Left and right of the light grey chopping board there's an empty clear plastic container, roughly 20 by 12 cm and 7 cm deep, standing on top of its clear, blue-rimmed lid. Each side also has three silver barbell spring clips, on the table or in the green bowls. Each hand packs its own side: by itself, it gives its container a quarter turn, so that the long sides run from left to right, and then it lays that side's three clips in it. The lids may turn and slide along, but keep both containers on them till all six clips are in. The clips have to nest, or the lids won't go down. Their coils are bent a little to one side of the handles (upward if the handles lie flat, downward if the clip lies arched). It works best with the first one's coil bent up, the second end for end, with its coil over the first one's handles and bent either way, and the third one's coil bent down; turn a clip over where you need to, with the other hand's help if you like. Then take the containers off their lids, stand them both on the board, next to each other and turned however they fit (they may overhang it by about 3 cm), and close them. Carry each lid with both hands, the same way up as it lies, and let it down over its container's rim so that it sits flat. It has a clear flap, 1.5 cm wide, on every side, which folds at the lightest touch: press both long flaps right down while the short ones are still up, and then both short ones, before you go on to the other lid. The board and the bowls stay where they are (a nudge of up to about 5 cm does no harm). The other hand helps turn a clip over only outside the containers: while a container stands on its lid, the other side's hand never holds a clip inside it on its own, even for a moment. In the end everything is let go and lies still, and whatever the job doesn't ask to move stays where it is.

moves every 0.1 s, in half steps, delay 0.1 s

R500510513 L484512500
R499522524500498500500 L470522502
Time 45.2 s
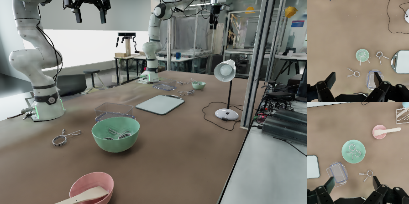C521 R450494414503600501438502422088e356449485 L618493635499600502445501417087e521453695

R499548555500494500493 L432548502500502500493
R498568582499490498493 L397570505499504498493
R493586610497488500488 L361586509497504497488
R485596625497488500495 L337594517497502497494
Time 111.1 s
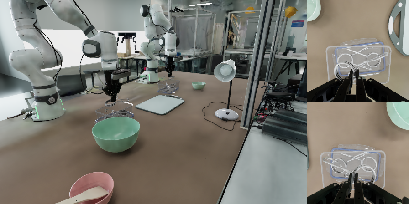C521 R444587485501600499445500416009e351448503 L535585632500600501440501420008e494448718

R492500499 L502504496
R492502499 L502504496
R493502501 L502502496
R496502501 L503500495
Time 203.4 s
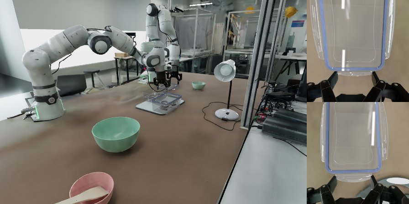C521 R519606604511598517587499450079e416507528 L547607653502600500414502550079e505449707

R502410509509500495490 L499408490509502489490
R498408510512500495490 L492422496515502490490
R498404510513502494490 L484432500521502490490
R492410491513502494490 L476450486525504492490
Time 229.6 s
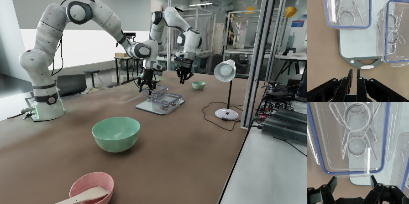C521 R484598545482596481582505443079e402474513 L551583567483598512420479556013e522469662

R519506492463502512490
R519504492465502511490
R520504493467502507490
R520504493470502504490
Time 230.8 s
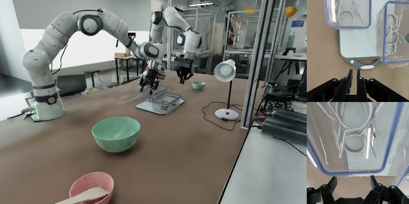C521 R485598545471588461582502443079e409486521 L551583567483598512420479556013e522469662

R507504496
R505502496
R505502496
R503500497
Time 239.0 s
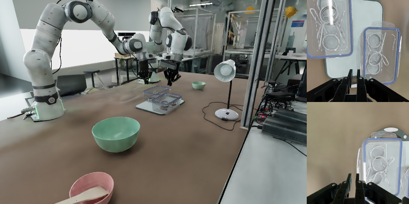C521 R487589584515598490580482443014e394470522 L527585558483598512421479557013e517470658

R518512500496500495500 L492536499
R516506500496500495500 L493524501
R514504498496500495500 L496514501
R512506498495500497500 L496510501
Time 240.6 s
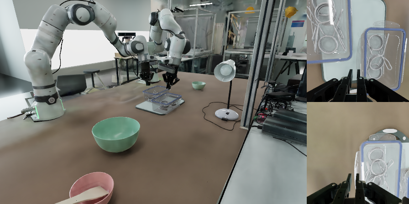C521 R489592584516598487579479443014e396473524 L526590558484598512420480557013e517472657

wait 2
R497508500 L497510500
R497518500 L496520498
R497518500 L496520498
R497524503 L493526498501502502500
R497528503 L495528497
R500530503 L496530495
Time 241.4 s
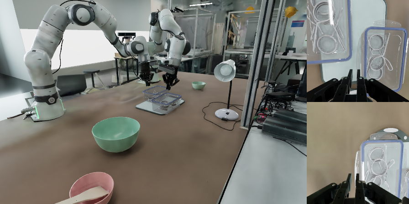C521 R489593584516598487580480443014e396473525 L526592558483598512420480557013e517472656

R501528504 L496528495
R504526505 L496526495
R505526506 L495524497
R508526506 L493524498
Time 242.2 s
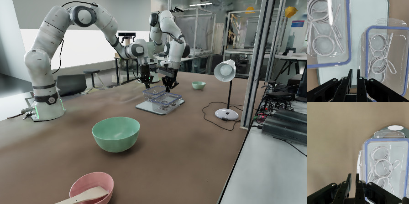C521 R488597583515598486580480443014e398475525 L525597558483598512421479557013e517474655

R509508505 L499508498
R509508505 L499508498
R508508504 L499506498
R504508502 L499504498
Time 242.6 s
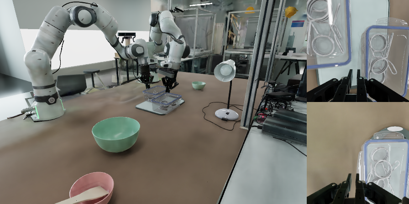C521 R489598584516598487580480443014e398475525 L525598558483598512421479557013e517474654

R501506502
hold
hold
hold
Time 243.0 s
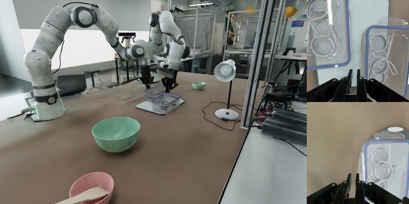C521 R490599584516598488580480443014e398476525 L524598558483598512421479557013e517474654

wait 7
R502498496
R503498495 L502500499
R505500493 L500502500
R508500494 L498504501
R506500495 L497506503
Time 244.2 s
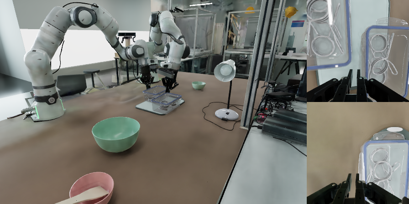C521 R490599584516598487579479443014e398476526 L525598558483598512421479557013e517474654

R506502495 L497506503
R505502496 L497506503
R503502497 L497506503
R503502497 L497506503
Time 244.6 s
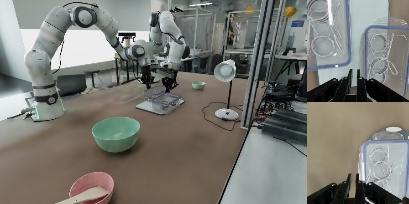C521 R491598583517598487579479443014e398476526 L524598558483598512421479557013e517474654

R503502497 L497506503
R503502497 L497506503
R503502497 L497504503
R503502497 L497504503
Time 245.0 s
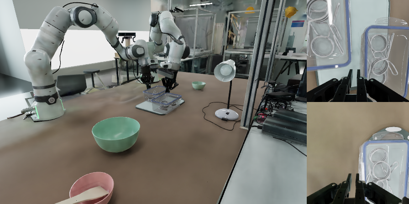C521 R491598583517598487579479442014e398476525 L524599558483598512421479557013e517474654

R502504499
R502504499
hold
hold
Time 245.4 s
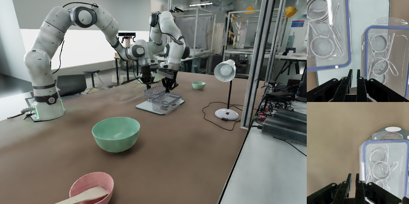C521 R491598583517598487579479442014e398476525 L524599558483598512421479558013e517475654

hold
hold
hold
hold
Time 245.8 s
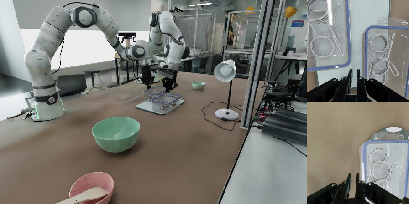C521 R491599583516598487580479443014e398476525 L524599558483598512421479558013e517475654

hold
hold
hold
R499498498 L500498503
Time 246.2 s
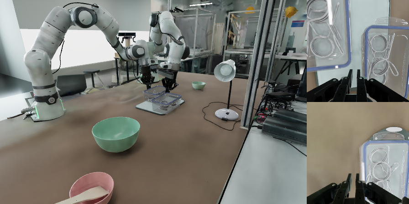C521 R491599583516598488580480443014e399476525 L524599558483598512421479558013e517475654

R497498500 L501498502
hold
L503498500
R496498501500502500486 L503498500500502500486
R496498501500502500486 L503498500500502500486
R494498502500502500487 L504498499500502500487
R492498506 L509496495
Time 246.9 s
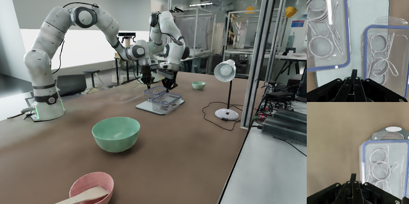C521 R491599582516598488579480443000e399476525 L524600558483598513421479558000e517475654

R478500511 L523488496
R467502514 L536482499
R451484494 L551462517
R437466474 L561442535
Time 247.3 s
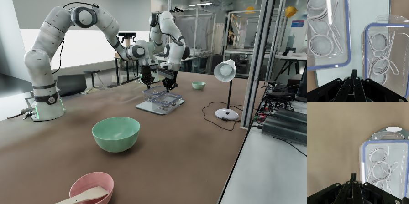C521 R491599583516598488580480443000e398476525 L525600559483598512421479558000e517474654

R426448452502506499500 L561430551499494498500
R421430436503508497500 L557424565500488497500
R426432424512532495514 L537434576499464496514
R431442417522556495500 L520446583501440494505
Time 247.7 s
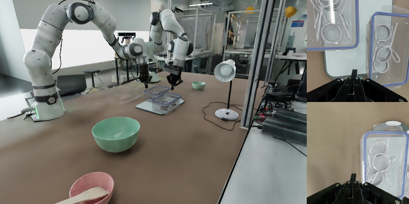C521 R485593576516598487578479441001e393469521 L536592565485598511418481554000e518469660

R438456414530578496508 L504456583498416494509
R446468410535592495495 L496464579495404494500
R451472410536598496500 L494466578493400495508
R452474412537602498504 L494466578493398498505
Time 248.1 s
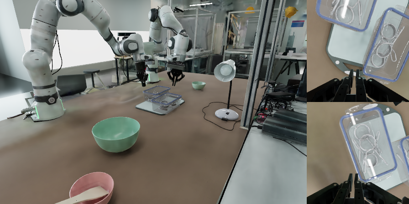C521 R482588564515599495549488414009e386461514 L537588575486599505402485516009e514461670

R460474418537604500508 L485468572492396499507
R470474423537604503508 L477470569491396502500
R492480434535606505500 L458476562490396503500
R513486444535606507500 L444482557491398505500
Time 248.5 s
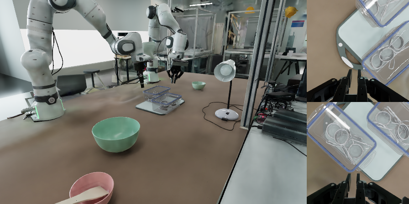C521 R481586552513599505501504400017e381458509 L536586585486599496407486466016e509455680

R528494456532602510500 L437486553492404506500
R535498463530596511500 L438488547492410509500
R533512477526578509500 L451498535491430508500
R529526488520560509500 L465508527492446506500
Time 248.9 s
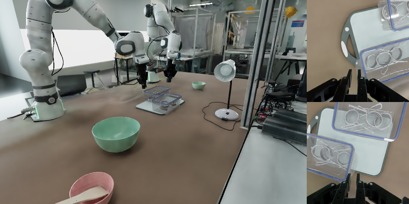C521 R486585543512598513457517411017e382458506 L527587592487598488431483430016e504451688

R520536502514540504500 L480514514494466505500
R511540509510526502500 L487518503495480504500
R506530513506516501500 L492508494497488503500
R500516513506512501500 L493500488496490501500
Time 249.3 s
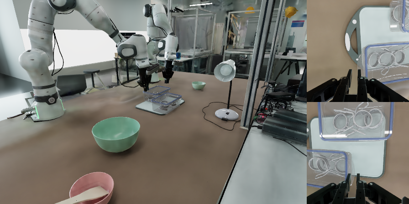C521 R488591542511598515446519418017e385460506 L525590595488598486439481423016e503451690

R500502513506512501500 L493496485496492501500
R500494513504512499500 L493496485496492501500
R499494514504512499500 L493496485497494503500
R497494513504510499500 L494496487497494503500
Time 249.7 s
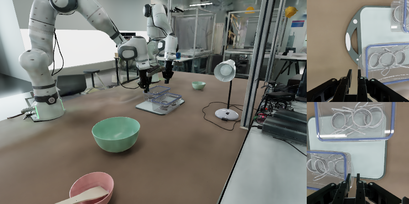C521 R488592542511598515445519419017e387460506 L525590595488598485440481422016e503451690

R496496511504508499500 L494496487497494503500
R494496508 L497496490
R494498502 L499498493
R493498498 L502498496
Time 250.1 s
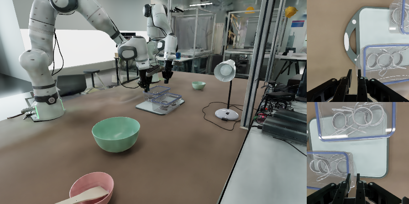C521 R489591544512598517442521421017e387460507 L524590594488598483442480421016e503451690

R493500495 L502500496
R493500495
R493498495
R495496497
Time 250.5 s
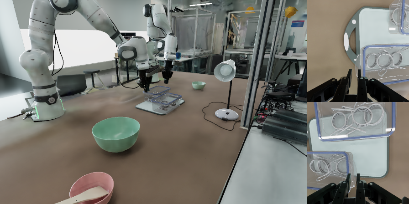C521 R488592544512598517442521421017e387460507 L524590594488598483442479421016e503451690

R496496498
R497494500
R499496498
hold
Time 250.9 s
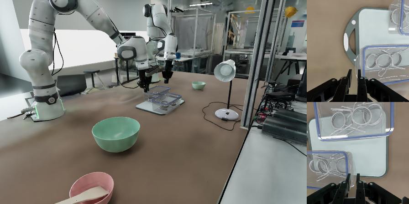C521 R488591544512598517442521421017e386460507 L524590593488598483442479421016e503451690

hold
hold
hold
hold
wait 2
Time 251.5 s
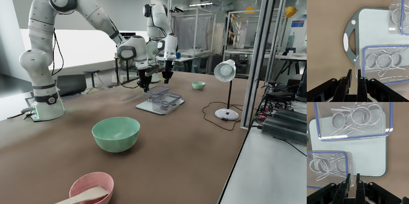C521 R488591543512598517442521421017e386460507 L524590593488598483442479421016e503451689

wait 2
R500512500 L503510503
R499522498 L503520503
R499524498 L503520503
R502528499 L504524502
R506530501 L504524499
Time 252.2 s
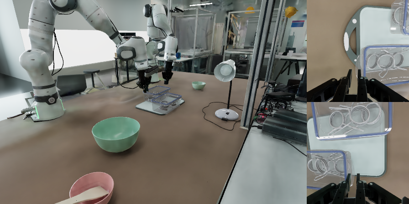C521 R487592543512598517442520421017e386460507 L524592594487598484443480420016e504451688

R508532501 L504524499
R508530501 L504520499
R508530504 L503518497
R509528505 L499518496
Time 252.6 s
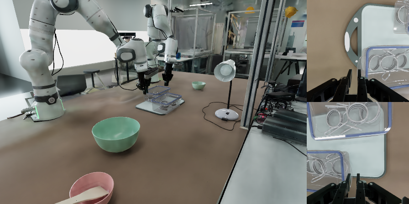C521 R486595543512598516441520422017e387461507 L525596594487598484443480420016e505452685

R511528507 L498518494
R512522508 L498514494
R512518508 L501508494
R512514508 L501504494
